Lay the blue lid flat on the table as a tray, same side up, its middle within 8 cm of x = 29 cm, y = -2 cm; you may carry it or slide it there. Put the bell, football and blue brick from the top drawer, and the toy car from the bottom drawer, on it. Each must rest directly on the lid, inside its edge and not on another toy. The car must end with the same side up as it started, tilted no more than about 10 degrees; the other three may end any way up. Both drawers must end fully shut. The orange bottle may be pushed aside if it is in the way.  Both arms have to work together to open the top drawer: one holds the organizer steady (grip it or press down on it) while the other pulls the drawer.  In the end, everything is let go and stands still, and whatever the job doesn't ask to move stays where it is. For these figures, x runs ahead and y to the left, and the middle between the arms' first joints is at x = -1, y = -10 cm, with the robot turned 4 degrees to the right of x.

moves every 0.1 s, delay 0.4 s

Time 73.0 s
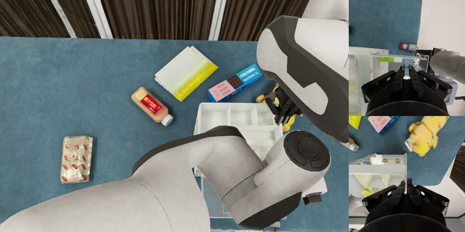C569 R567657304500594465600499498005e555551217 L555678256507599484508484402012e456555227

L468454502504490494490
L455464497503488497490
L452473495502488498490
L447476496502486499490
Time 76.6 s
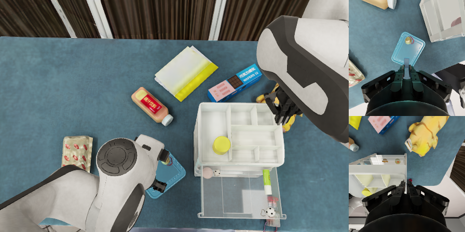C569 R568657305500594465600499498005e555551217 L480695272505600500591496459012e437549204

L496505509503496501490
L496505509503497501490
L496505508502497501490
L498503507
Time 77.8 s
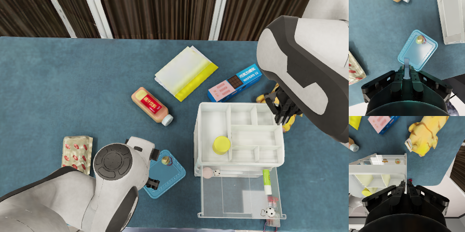C569 R568657305500594466600499498005e555551217 L474701274501600503594500467012e440549211

L503499503
L503499502
L502500500
hold
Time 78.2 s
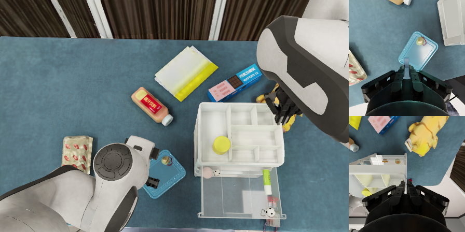C569 R568657305500594466600499498005e555551217 L474701275501600505595501467012e440549211

hold
hold
hold
hold
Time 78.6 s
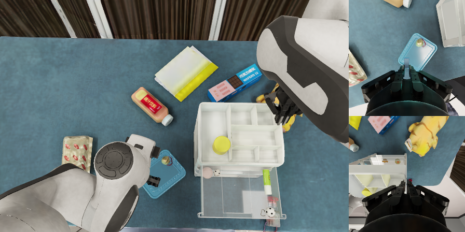C569 R568657305500594466600499498005e555551217 L475700276501600505595501467012e440549211

hold
L502507499
L504514499
L505516500
L505518501
L505517501
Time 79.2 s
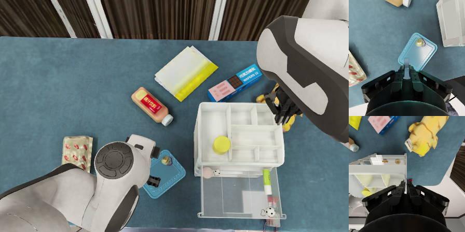C569 R568657305500594466600499498005e555551217 L475701275501600505595500467012e441549212

L504515502
L504511502
L501508502
L497507502
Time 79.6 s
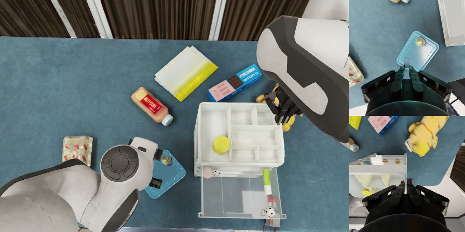C569 R568657305500594466600499498005e555551217 L476704275500600505594502467012e441550218

L494506502
L492506502
L493505502
L496504501
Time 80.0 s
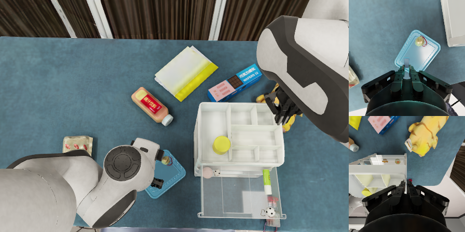C569 R568657305500594466600499498005e555551217 L477708275500600504594501467012e440551226

L498502501
hold
hold
hold
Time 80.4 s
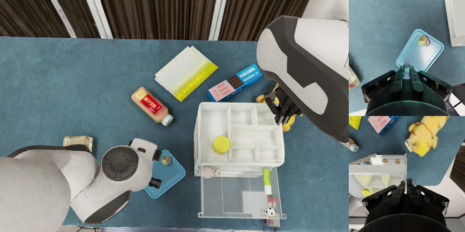C569 R568657305500594466600499498005e555551217 L475709275500600504595501467012e438552229

hold
hold
hold
L501500498
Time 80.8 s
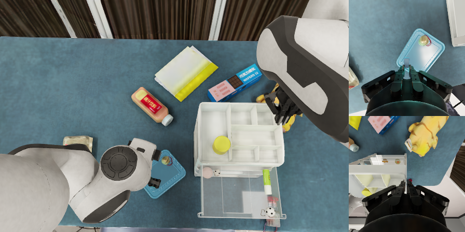C569 R568657305500594466600499498005e555551217 L475710276501600504595501468012e438552230

L501500498
hold
hold
hold
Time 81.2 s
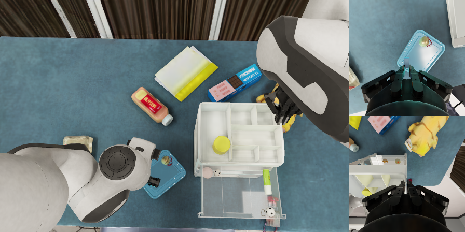C569 R568657305500594466600499498005e555551217 L474710276501600505595500468012e438552230

hold
hold
L499500500500500500514
L499500500500500500513
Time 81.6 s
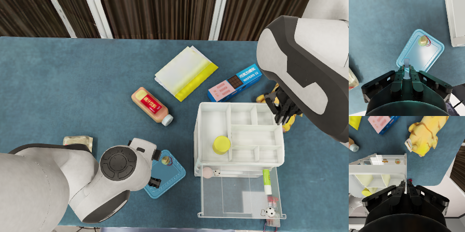C569 R568657305500594466600499498005e555551217 L475710276501600504595500467012e438552230

L499500500500500500513
L499500500500500500506
hold
hold
hold
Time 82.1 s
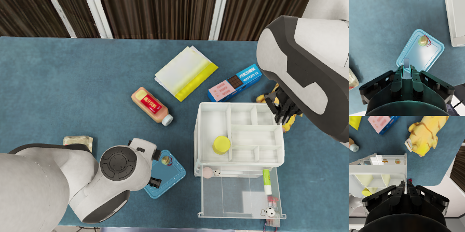C569 R568657305500594466600499498005e555551217 L475710276501600504595500467023e438552230

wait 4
L498495497
L496490495
L497483496
L496475498503501502500
L494462499503501503500
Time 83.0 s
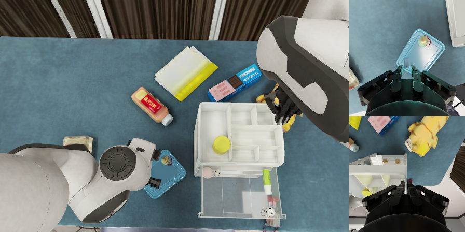C569 R568657305500594466600499498005e555551217 L475710276501600504595500468026e438552230

L495450497502500502500
L504435495500499498500
L513423494499497494500
L527419492498496491500
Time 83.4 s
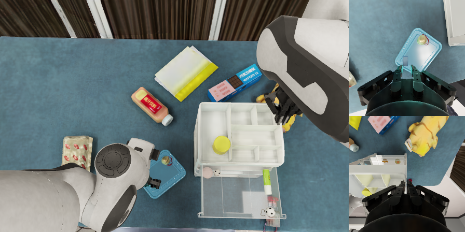C569 R568657305500594466600499498005e555551217 L475708274505600502595496469026e440551224

L539419489498496490500
L548426485497496491500
L554434482497495492500
L552449483497495495500
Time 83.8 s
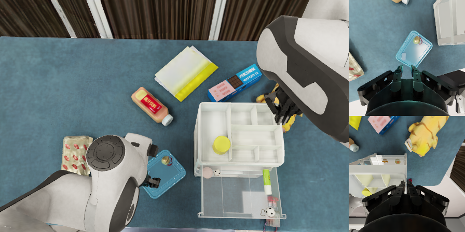C569 R568657305500594466600499498005e555551217 L477694273508600498595492471026e439549202

L549461485497495496500
L546469487497495498500
L532479490497496499500
L534482490497496500500
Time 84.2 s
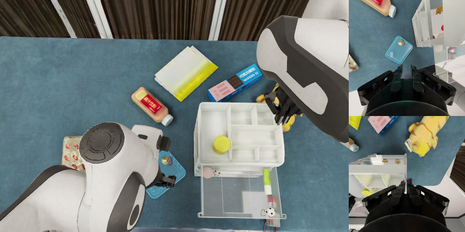C569 R568657305500594466600499498005e555551217 L491674269518598496595481474026e432552182

L537483489496496499500
L544483487496495499500
L537487489496496500500
L539489489496497500500
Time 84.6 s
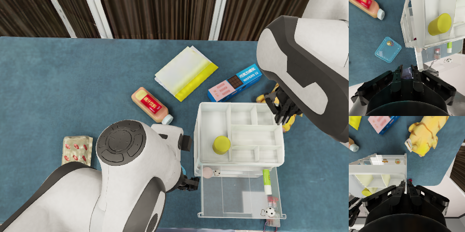C569 R568657305500594466600499498005e555551217 L503665266523597495595477477026e430553179

L542490489495497500500
L548489488495496499500
L539492490495497500500
L542493490495497500500
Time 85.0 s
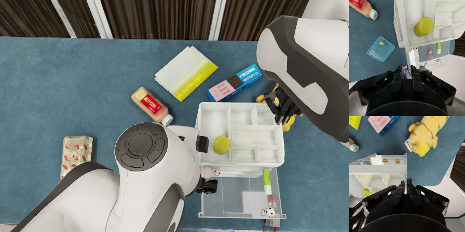C569 R568657305500594466600499498005e555551217 L513661264525597495595474480026e431553180

L544494491496496499500e517495521
L550494491496496499500e518495524
L540495493497496499500
L541495495496496499500
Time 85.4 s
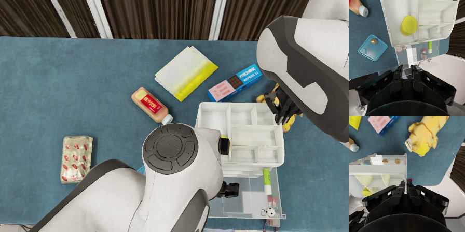C569 R568657305500594466600499498005e555551217 L524658261527596493595472483026e433552183

L543494496496495498500
L545493496496495498500
L541494496496496499500
L535501495495497499500
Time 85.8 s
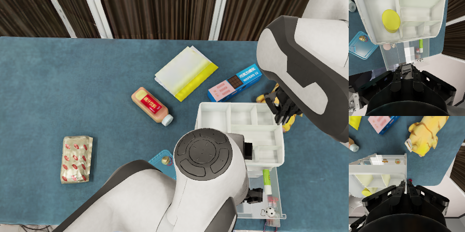C569 R568657305500594466600499498005e555551217 L535657258529595491594470485026e437551188

L528507496496497499500
L523510496497497500500
L520511496497497500500
L517508496497498500500
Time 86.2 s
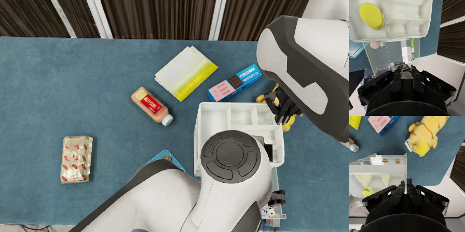C569 R568657305500594466600499498005e555551217 L546655256532594490594467489026e440550194

L516505497498498500500
L514504498
L514503497498498500500
L514503497
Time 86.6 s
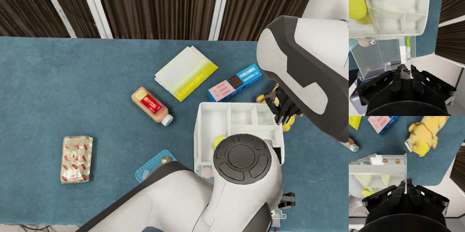C569 R568657305500594466600499498005e555551217 L551658254534593488593464492026e442550199

L513502497
L511501498
L509500500
L507498501
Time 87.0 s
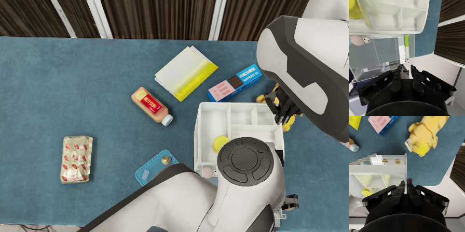C569 R568657305500594466600499498005e555551217 L554660253536593487593463493026e443550203

L506498501
L506497501
L505498501
L504498501
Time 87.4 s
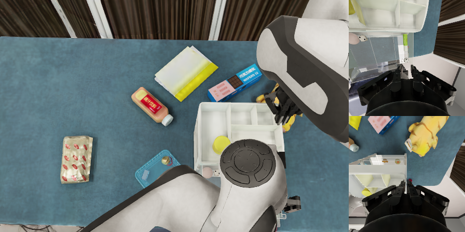C569 R568657305500594466600499498005e555551217 L555661252536592486593463493026e444550205

L503499501
hold
hold
L499501499
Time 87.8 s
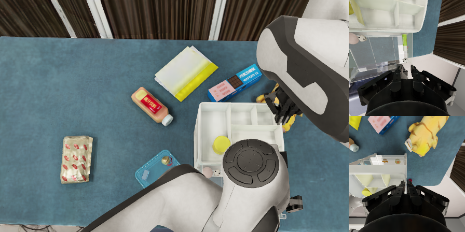C569 R568657305500594466600499498005e555551217 L556661252536592486593463494026e444550205

L498501498
L498500498
L498499499
hold
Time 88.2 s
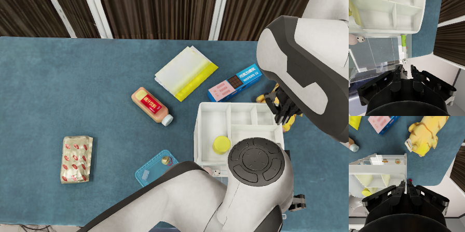C569 R568657305500594466600499498005e555551217 L557660253536592486593463494026e445550206

hold
hold
L503507500500500499475
L508514499500500499475
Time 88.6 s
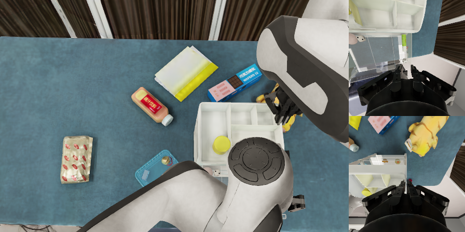C569 R568657305500594466600499498005e555551217 L557661252535593486593464494026e445550206

L511521498500500499476
L513525497500500499490
L511522498
L511520498
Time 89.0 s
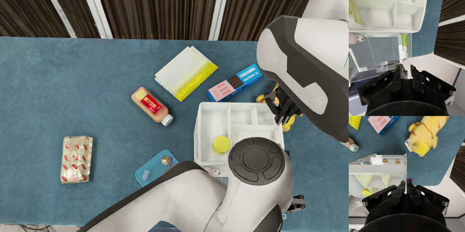C569 R568657305500594466600499498005e555551217 L557661252535593486593464494017e445550207

L511516499
L512513500
L511510499
L508510499
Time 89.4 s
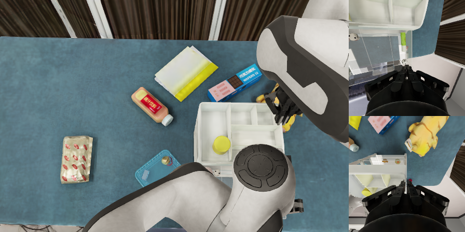C569 R568657305500594466600499498005e555551217 L559666251534593486593464493001e447551213

L505510499
L503511499
L501512500
L501510500
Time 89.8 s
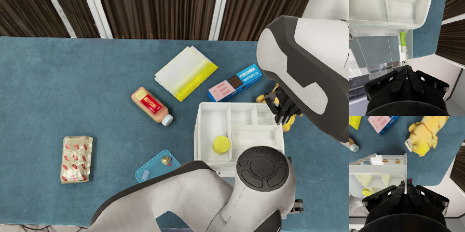C569 R568657305500594465600499498005e555551217 L560669251534593485593465494001e449551218

L500509499
L500508499
L500507500
L500506500
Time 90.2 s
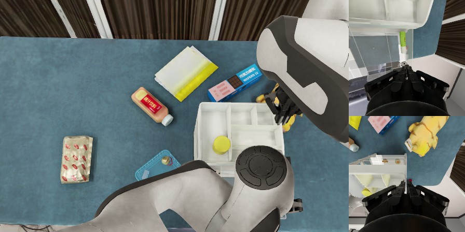C569 R568657305500594465600499498005e555551217 L561671251535592485593464494001e449552220

L500506500
L500506499
L500505498
L500503498
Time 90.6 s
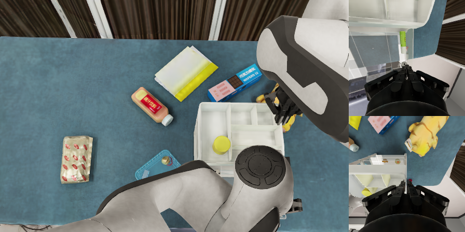C569 R568657305500594465600499498005e555551217 L561671251535592485593464494001e449552221

hold
hold
hold
hold
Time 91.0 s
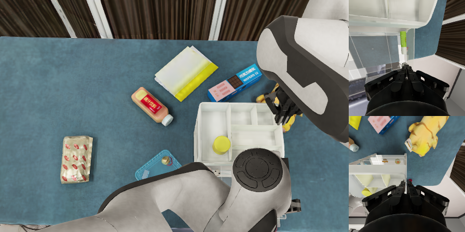C569 R568657305500594465600499498005e555551217 L561673251536592485593463494001e450552222

L497502500
L494505499500501500499
L489505500500508500499
L485505500500514500499
L482505500500520500499
L479506500498522501499
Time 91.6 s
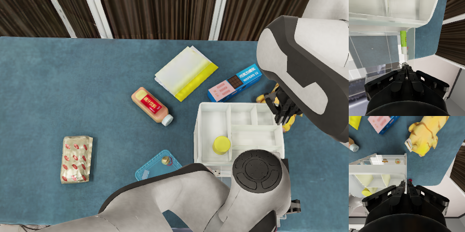C569 R568657305500594465600499498005e555551217 L561673251536592486593463494001e450552222

L477505500498517502499
L477504499497511501499
L480507497497506501499
L482510495497504501499
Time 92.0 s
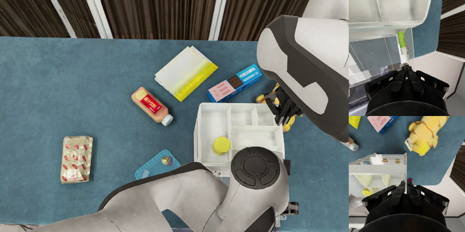C569 R568657304500594465600499498005e555551217 L560674251535592483591463481001e450552222

L482504494498502502499
L481499494498502502499
L482492494498501502499
L482486494498501502499
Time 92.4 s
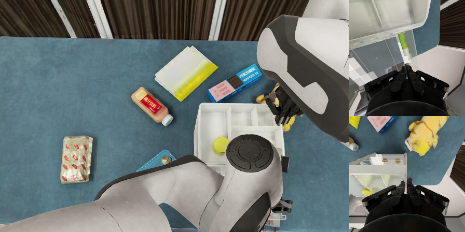C569 R568657304500594465600499498005e555551217 L557674253533592479588462471001e449552223

L481479496500501502499
L479473499503501500499
L483467504505500499499
L487463507507500499499
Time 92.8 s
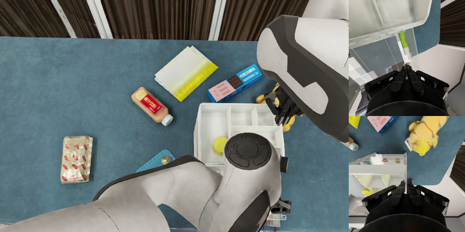C569 R567657304500594465600499498005e555551217 L556674252532592477588462471001e449552222

L489470506506500500499
L491479503504500500499
L492487500
L493493499
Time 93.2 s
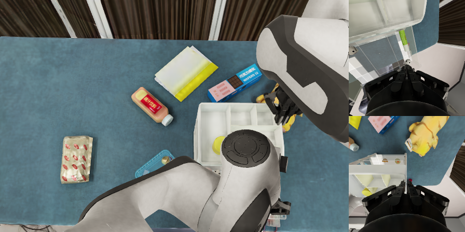C569 R567657305500594465600499498005e555551217 L554668252532592479588462470001e447551214

L493495498
L493495498
L493495499
L494495501
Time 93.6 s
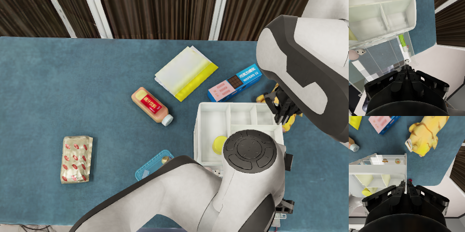C569 R567657305500594466600499498005e555551217 L553664253532593482587464468001e446550208

L496497500
L498499499
hold
L501501499
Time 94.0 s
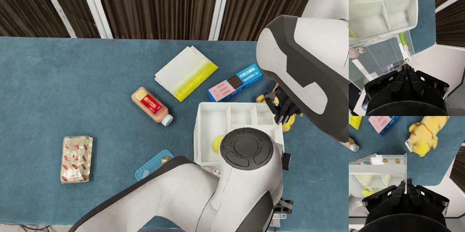C569 R567657305500594466600499498005e555551217 L553663253533593481588463469001e445550207

L502501500
L502501501
L502501501
L502501500
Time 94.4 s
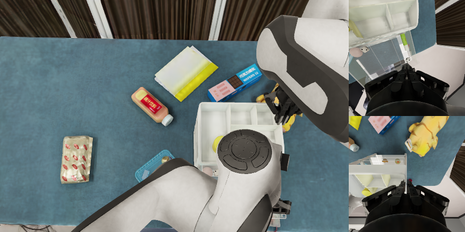C569 R567657305500594466600499498005e555551217 L551662253532593482588464468001e445550204

L502501500
L502501500
L502501500
L507508500498496499530
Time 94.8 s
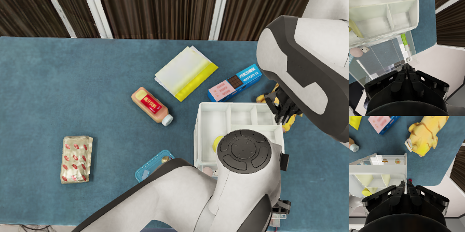C569 R568657305500594466600499498005e555551217 L551663253532593482588464468001e445550204

L512514499496491498530
L517521500495487498529
L521525500494485497517
L520527499494488497506
L517528498495492497500
L514526498496495498500
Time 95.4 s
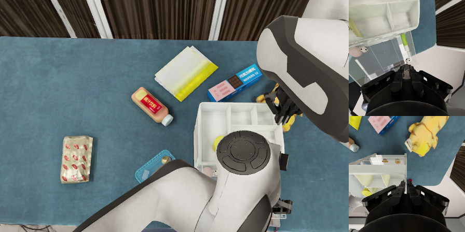C569 R568657305500594466600499498005e555551217 L552664253534593483589463473025e445550206

L512525499497497499500
L512521497498499501500
L514517495499501502500
L511515498500503504500
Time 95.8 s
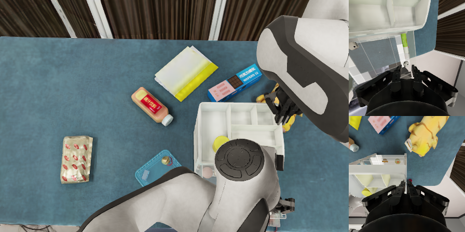C569 R568657305500594466600499498005e555551217 L556670253538591483590459482031e447551214

L508512502501504504500
L504511506501503505500
L502510507500503504500
L501509504499502504500
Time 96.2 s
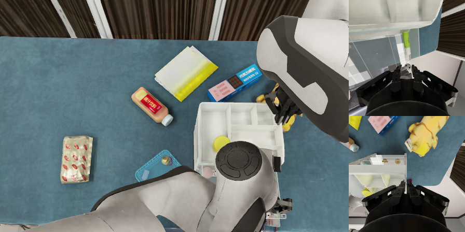C569 R568657305500594466600499498005e555551217 L557675252537591482590460483031e449552222

L500507499500504507500
L500505496501505510500
L498503493502506512500
L499503494501505511500
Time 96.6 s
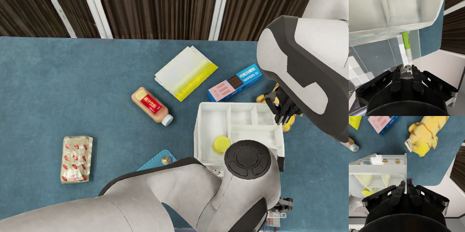C569 R568657305500594466600499498005e555551217 L557677254533593483591464478031e450553225

L501502496501503507500
L502502499500501504500
L503503500
L503503500
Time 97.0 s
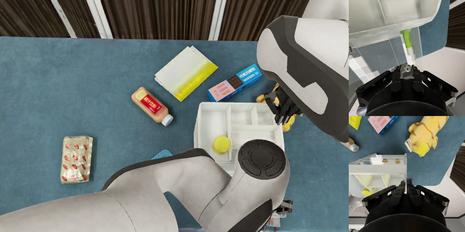C569 R568657305500594466600499498005e555551217 L555678253524595483592471472031e450553226

L503503500
L504503500
L504503500
L503502500
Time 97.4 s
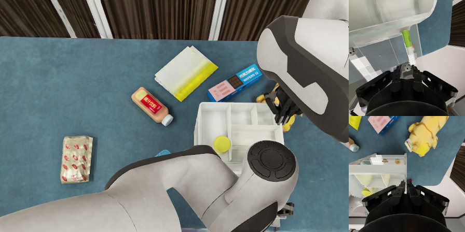C569 R568657305500594466600499498005e555551217 L555677252521596483592474470031e450553226

L502501500
hold
hold
hold
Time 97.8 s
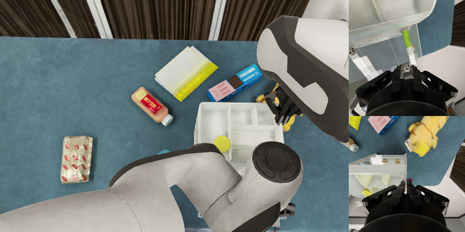C569 R568657305500594466600499498005e555551217 L556678252519597483593476471031e451554227

L501501500500500500469
L501501500500500500469
L501501499500500500470
L501501499500500500477
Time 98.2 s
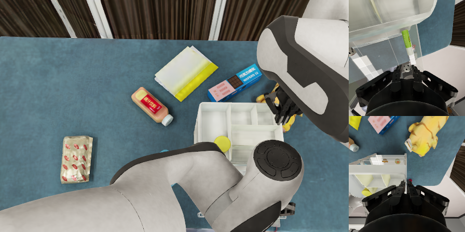C569 R568657305500594466600499498005e555551217 L556678252519597482593476471031e451554227

L501501499500500500477
L501501499500500500477
hold
hold
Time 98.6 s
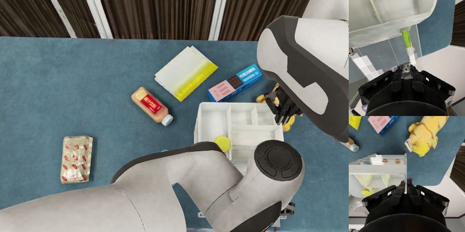C569 R568657305500594466600499498005e555551217 L556678252519597483593476471023e451554227

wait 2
L493487500500500498490
L486474501500500496490
L485460503500500495490
L482448507502500495490
L473443510508500498490
L465443512512500500490
